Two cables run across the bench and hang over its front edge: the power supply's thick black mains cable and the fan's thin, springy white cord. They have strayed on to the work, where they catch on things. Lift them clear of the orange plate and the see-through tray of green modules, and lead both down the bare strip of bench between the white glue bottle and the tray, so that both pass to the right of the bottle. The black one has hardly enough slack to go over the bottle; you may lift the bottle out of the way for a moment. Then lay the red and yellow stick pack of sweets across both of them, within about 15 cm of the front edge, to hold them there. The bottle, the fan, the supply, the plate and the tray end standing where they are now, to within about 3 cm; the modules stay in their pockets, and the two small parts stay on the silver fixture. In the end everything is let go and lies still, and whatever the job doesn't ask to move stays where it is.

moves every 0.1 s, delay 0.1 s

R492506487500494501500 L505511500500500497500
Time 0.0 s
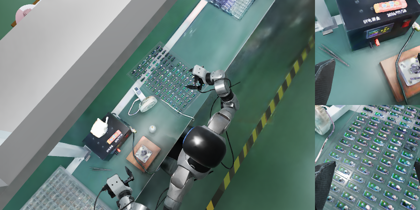C575 R535764357424561522527499596082e591760320 L459747242463563569584491553082e503737192

R483512474500488503500 L511521500500500494500
R473518457500481505492 L518534502500500490500
R467520449501477505492 L523541503499500487500
R464521443501474506491 L526545504498500485494e518507493
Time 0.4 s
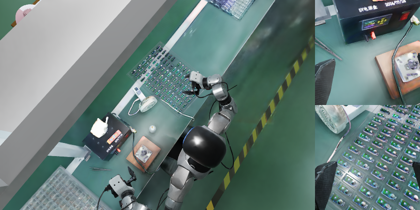C575 R529769348419558511514501599077e590764316 L463755242467565569582484554082e506741191

R463521442501473506494 L527546504498500485494e519503493
R464522441500472506492e498509484 L527542506500500486481
R464522441501473506495e496507489 L526538508501499487484
R464523440500473507493 L527538506498498487470
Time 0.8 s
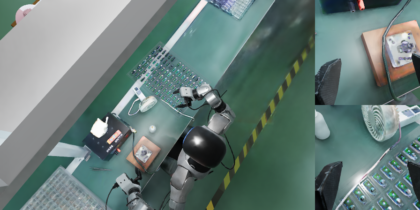C575 R517777328417553486484500599067e588769309 L471770242478571566577471557066e512744189

R463523438499473508495 L528537506497497486478
R468521446500476506494 L527533506497497487472e508501498
R473518452500479505500 L526530505497498488482e507499498
R484510469500487504500 L517517505499499493491
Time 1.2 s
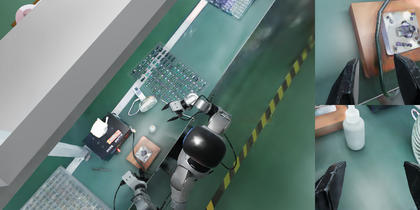C575 R506785309421547462456499590059e584772307 L479783243486577562569462562029e515748189

R493503484499493502500 L508506505501500497500
R498498493500497502500 L504501503
R498497495 L503500503
R498496495 L503500502
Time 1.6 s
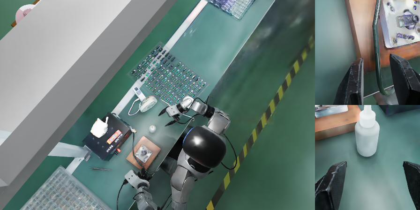C575 R503788304423546456450498586058e582773307 L482786244488578561567460563024e516747189

R499497495 L503499502
R499497496 L502499502
R499497498 L502499502
R499498499
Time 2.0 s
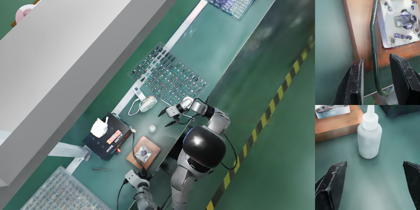C575 R503787303423546455449498586058e582773307 L482785244489578562567459562024e516747189

hold
hold
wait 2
R491505493 L499505503
R483511486 L498509506
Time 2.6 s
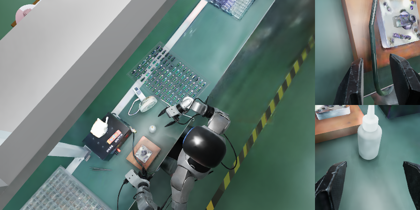C575 R502787302423545455448498585058e581773307 L482785245489578562567459562024e516747189

R479516484 L498511508
R482516486 L497511505
R485514488 L497510503
R490510492 L497507501
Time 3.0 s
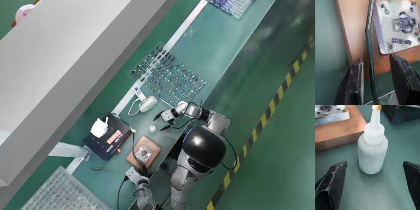C575 R496790297423544455448498586058e576775306 L483788248490577563567458561024e514749190

R491509493 L497507501499499500495
R492507494 L497506501499499500495
R492507494 L497505501
R493506495 L497505501
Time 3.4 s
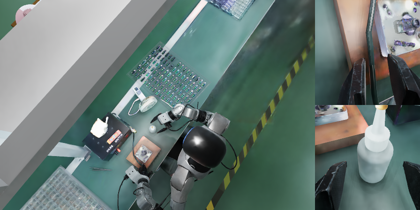C575 R492793295423545455448498586058e574776305 L482790249491577563567458561020e513750191

R494505496 L497504501
R494504496 L497504501
R494504495 L497504500
R495504496 L497504500
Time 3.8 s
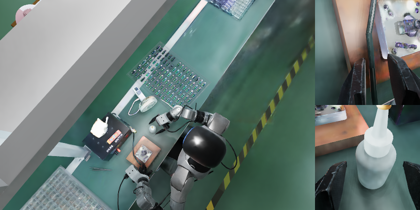C575 R490794294423545455448498586058e572776304 L482791250491577563567458561020e513751191

R497503497500500500463 L497503500500499501480
R499502498500500500463 L497502499500500501480
R499501499500500500477 L498501500500500501493
R499501499500500500489 L498500500500500501495
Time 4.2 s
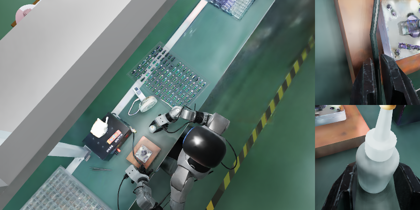C575 R489795293423545455448498586033e571777304 L482792250490578562567459562006e513751191

R500501499500500500490 L498500500500500501495
R500501499500500500490 L499500500500500501495
L499500500
hold
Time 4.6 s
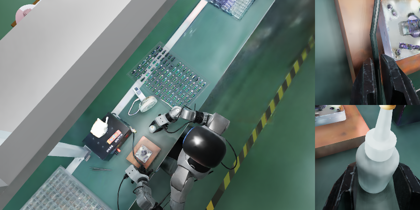C575 R489795293423545455448498586032e571777304 L482792250490578562567459562006e513751191

hold
hold
R503492502 L501489500504501499495
R506483504 L502477500508502499495
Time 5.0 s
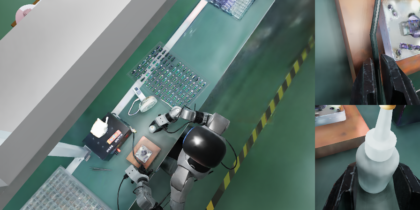C575 R489795293423545455449498586032e571777304 L482791250490577563567459562006e513751191

R516479512 L510471505512503498495
R524481521 L517470510514504497495
R532485526 L527479519515504495495
R534485529 L536489524516504493495
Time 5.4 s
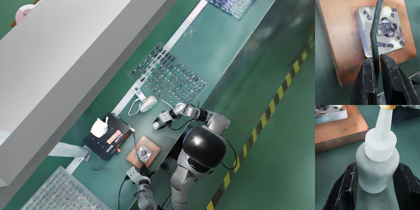C575 R496791298424547456449498586032e576775306 L486784251495569572567449554006e517750190

R535485531 L541497530514505493495
R535484532 L544501531512506492495
R532486530 L544506533506507492495
R530488529 L543509534502506492495
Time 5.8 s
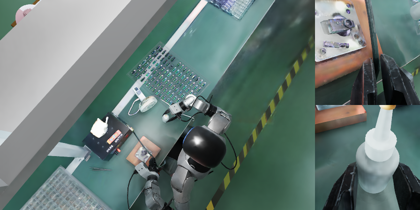C575 R508788308424547455449499586032e585772307 L498783260502558582566438543005e522756192

R518491519 L544511537500507492495
R508493510 L545511537500507490495
R502495504 L542511535498507491495
R502496503 L539511531497506493495
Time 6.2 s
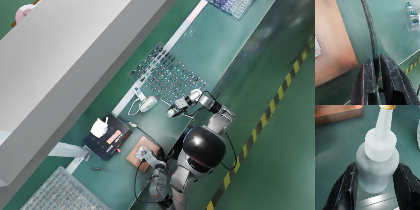C575 R514786313423545455449498586032e589769308 L508787272508558581565435540005e520764197

R502497503 L537511530496505494495
R502497503e504495506 L535511530496505494495
R501498502e504495506 L534512530496505495495
L534514528495505495495
